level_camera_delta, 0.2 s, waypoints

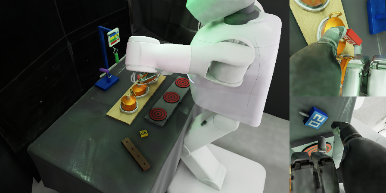R 295 828 1118, 10 95 -29, 95 -1 31, 25, tips -44 -79 198, -41 -112 197, -24 -79 95, -4 -82 90, 15 -87 80. L -40 742 952, -82 57 -8, -6 5 100, 30, tips -46 78 196, -46 119 197, -25 78 98, -4 80 93, 15 85 83. Camera 870, -1 68 73, 100 2 0

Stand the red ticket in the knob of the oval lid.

R500500500500500500503t500499500i500500500r500500500 L500505500500500500470t500500500m500500500r500500500
